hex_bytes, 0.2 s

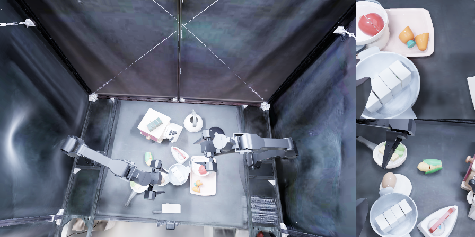R 88 926 217, -78 62 -2, -3 -2 100, 85. L -63 1062 102, 76 65 -11, -15 1 -99, 86. Camera 1245, 0 92 39, 100 0 0

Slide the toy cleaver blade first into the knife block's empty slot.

80080080080080080002664EA6C98F7A883084F000
